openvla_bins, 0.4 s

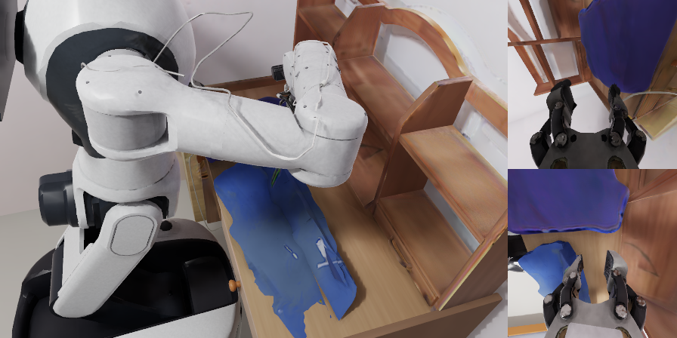R 120 -128 1060, 0 34 94, 97 -24 8, 40. L -160 -201 1173, 91 18 37, -39 69 61, 63. Camera 833, 0 -70 -71

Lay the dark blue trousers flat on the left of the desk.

done
